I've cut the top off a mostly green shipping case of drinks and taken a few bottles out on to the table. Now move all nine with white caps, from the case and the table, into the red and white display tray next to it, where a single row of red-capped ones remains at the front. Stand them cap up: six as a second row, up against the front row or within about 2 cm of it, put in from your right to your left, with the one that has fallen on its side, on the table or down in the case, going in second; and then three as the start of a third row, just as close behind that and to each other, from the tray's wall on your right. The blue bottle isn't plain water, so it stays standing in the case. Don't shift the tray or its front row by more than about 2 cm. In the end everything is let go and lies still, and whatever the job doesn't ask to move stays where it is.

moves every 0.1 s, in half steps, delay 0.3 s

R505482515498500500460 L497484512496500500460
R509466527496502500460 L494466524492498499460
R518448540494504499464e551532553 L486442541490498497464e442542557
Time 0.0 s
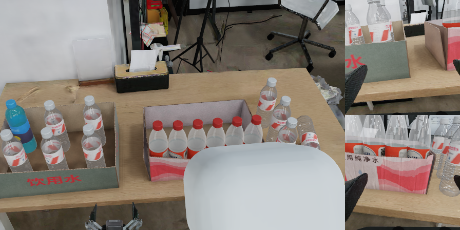C542 R566717410484497599599494516098e584714245 L459718402493502600600505507098e468716236

R526450545488506501483e565538571 L479438550484498496483e423556587
R513458533492502497494 L490444541490500501494
R521458536492504499500 L484442541492498499500
R534466545486508501500e541538590 L479458546482498496500e350522620
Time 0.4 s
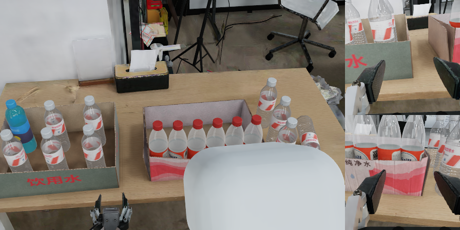C542 R570713416487507599599496513055e589720253 L457714408491516598600503508055e461722245

R545450551488508499500e554538608 L471434555484496496500e203456662
R542450548488506497500 L476440558480502502500e181396686
R531460531494506499500 L478460542481502506500e263392646
R528462527494502495500e651448585 L464458545475500508500e304370652
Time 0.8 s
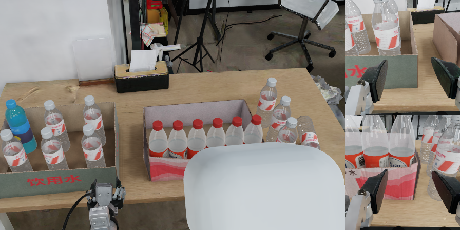C542 R575709422491516598599498510054e597725266 L453707415489524596599499511054e445727262

R536472528488504499500 L457446550475498506500e351366648
R536468526493504491500 L466446541485498505500e411400606
R538464528491504493500e607418579 L468444539489498505500
R545468529484504498500e608400585 L474458536484498498500
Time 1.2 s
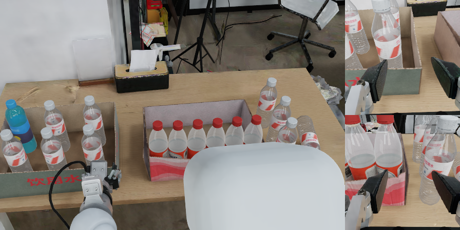C542 R583703429495526596600501505054e620720287 L449700424491542590599498511054e404709290

R563448536486508495500 L472452538488498499500e460414564
R563448534486508497500 L475456534490498501500e465418551
R561446534486508499500e565392559 L475466526492498501500
R565448534486510499500e559386550 L482468522494498499500
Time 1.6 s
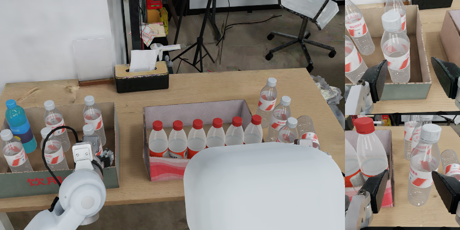C542 R590698433498538593600501502054e642702303 L445692430491551586599499511054e393693307

R565450534486508499500 L486480517494498499500e488454523
R561454532486508499500 L489482515494498499500e488456519
R553460529488508499500e528406525 L489484511
R548462527490506499500e522410518 L489484511498498500500
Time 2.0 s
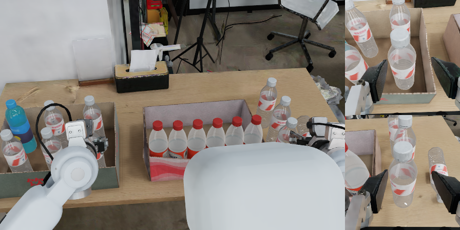C542 R599691438501548588600502498054e652685313 L442688434490556582599499512054e389683314

R540468522494506499500 L493490509496500500500e491466509
R532472519494506499500 L495492510496500500500e489460509
R521482514494504501500e507452509 L489488509496498502500
R525476512e508456503 L493488509
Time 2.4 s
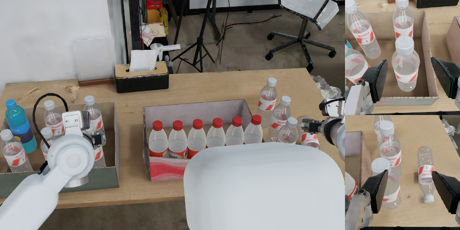C542 R608685442504556583600503494054e657669318 L440685436490558581599499513054e387677317

R519480510498502500500 L497492508e494470503
R515488508 Le488462495
R515486510498502500500 L494498499
R513488507496502500500
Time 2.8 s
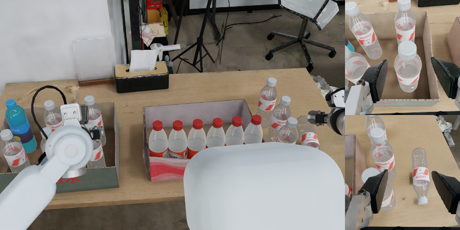C542 R612682445505559580600503492054e658662320 L439684438490560579599499514054e386672318

R511486509
R513480509500502500500 Le491466493
R510486505 Le491466493
R506490503 L494498499
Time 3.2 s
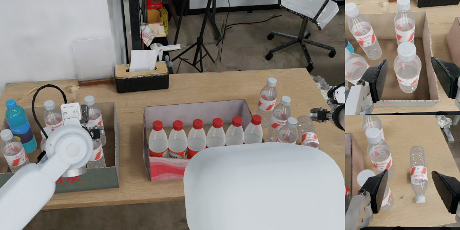C542 R614681446505562578600503491054e658657321 L439683438489560579599500514054e385668318

R502496500 L498498500
hold
hold
hold
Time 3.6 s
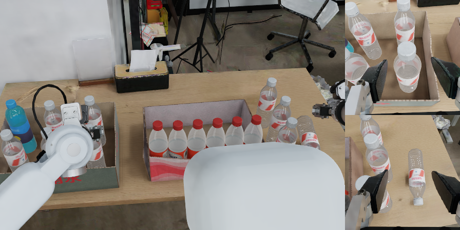C542 R615679447506562578599503490054e658655320 L439684438489560579599499514054e384664317

hold
R504522496498500502500 L499512514
R509542493 L495524528
R515562485494500499500 L494538542
R514572479490498499500 L493546550e508498525
R514572477490500499500 L496542544e506490523
R514572475490500501500 L493530535
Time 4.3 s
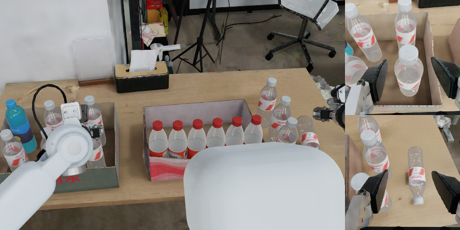C542 R617684446505562578599504490054e659654318 L438686442489560580599499514054e385665318

R512572475492498501500 L498514522500500500460
R516572475492498499500 L501508508498500500460
R514574477490498499500 L502502502498500500460e498480502
R514574479490500501500 L502502500500500500469e496476500
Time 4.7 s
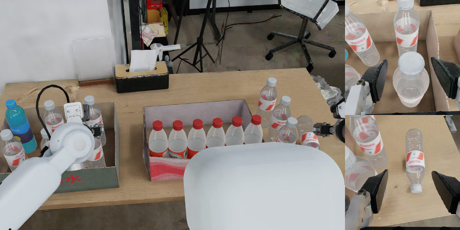C542 R620698442504567574600504491054e660651313 L436693450489560579599499514043e386664322

R516570483492500501500 L500502500500500500469
R517568486492500499500 L500502500500500500469
R513560491492500499500 L500480500
R509552495494500499500 L500456502e499472506
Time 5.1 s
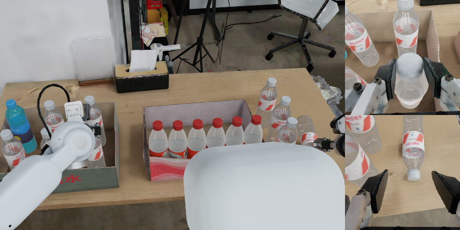C542 R622710439503571571600504492054e660650310 L437693451489561579599499514032e386662322

R504538500 L497430508e499464512
R502530500496500502500 L490408515
R502522502 L490404517504500500490
R500520502 L502406518
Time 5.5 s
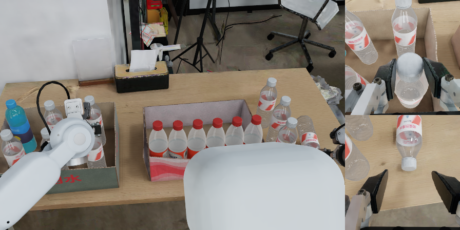C542 R625722437503573568600503492054e660650310 L437689450491563577599499513032e386659324

R500518502 L504402522506502501490
R498516504 L504404522506504501490e503430510
R498512502 L500432516
R498510502 L506430517506504501490
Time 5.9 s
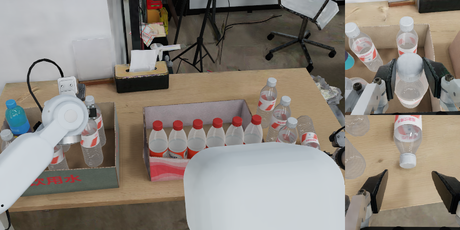C542 R625725438503574567600504492054e660650311 L437674453491563577599499512032e386652327

R500510504 L522428522504510500490
R500512504 L530414525504512500490
R498514504 L534418527506510503490
R497514506 L545430531508510503490
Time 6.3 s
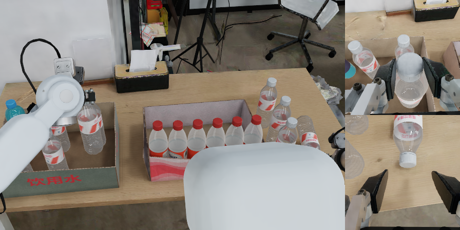C542 R625726438503574567600504492054e660651312 L439665455495563577600499508032e387642328

R498510504 L536458520506506503490
R498510504 L541472516504506500490
R499512506 L552476521504506500490e522464520
R498510504 L570478525504510500490e528458525
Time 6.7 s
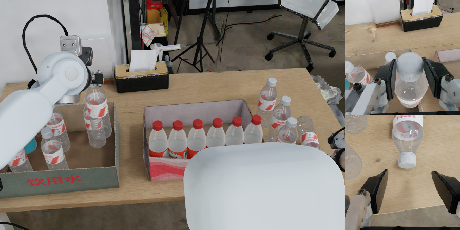C542 R626728439503574567600504492054e660652313 L447653460501561579600499500032e391627330

R498506502 L572480523506512501490
R496504502 L568486525506510501490
R496504500 L568494523506510501490
L574496521506510499490e530472527
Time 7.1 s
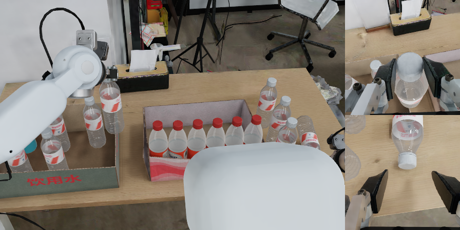C542 R626729440503574567600504492054e660653314 L457652463505561579600499495032e395622334

L572496519504510498490e532468525
L569496519504510502490
L569496519506510501490
L573502517504510500490
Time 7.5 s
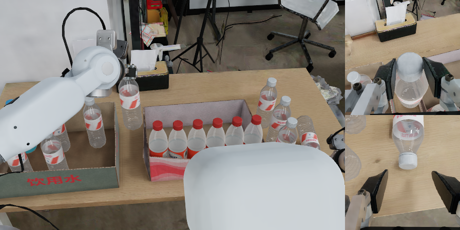C542 R626729440502574567600504492054e660653314 L473654467512559580599498486032e401619341

L573504515502510500490
L575498515504512498490e536478526
L575496513504512498490e538474524
L569498511502510502490
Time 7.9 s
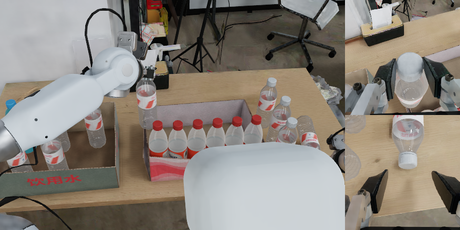C542 R626730440503574567600504492054e660653314 L484656469516559579598499480032e406616346

L571498511502510500490
L575500509502510500490
L575502509502510500490
L575500509502510498490
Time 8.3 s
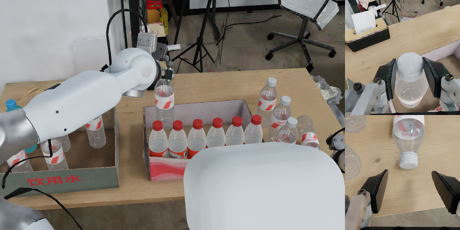C542 R625730440502574567600504492054e660653314 L498658471523559578596499473032e413613351

L576502507502512498490e544484522
L574504507502512500490e546482523
L570504507502510502490
L572504507502510500490
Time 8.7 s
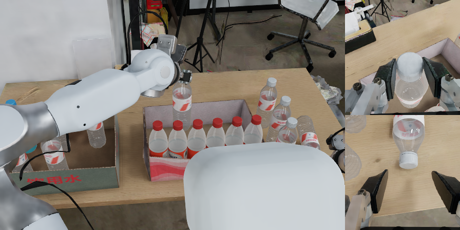C542 R625730440502574567600504492054e660653314 L513662471528560575594498466032e420613357

L574510507502512500490
L574510507502510498490
L574510507502510498490
L574512505500508500490e552498523
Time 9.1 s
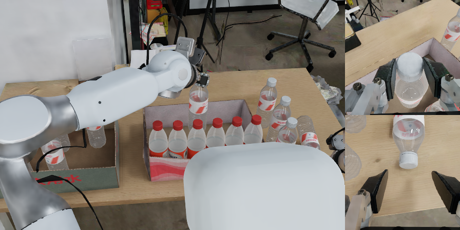C542 R625730440502574567600504492054e660653314 L526665472534561572591499458032e428611362

L572512505e556498522
L572514505
L570520505
L568522505
